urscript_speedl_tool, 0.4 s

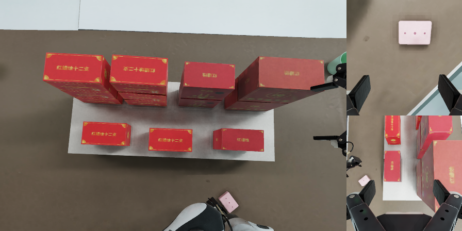R 270 396 59, -47 88 1, 4 2 100, 88. L 179 765 -225, 0 100 1, 60 0 -80, 88. Camera 876, 3 99 14, 100 -3 0

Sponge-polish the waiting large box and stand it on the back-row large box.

speedl(in_tool([-0.003, -0.001, 0.001, 0.00, -0.01, -0.01]), a=5) # right
rq_move(0) # right
speedl(in_tool([0.000, -0.001, 0.000, 0.00, 0.00, 0.00]), a=5) # left
rq_move(0) # left
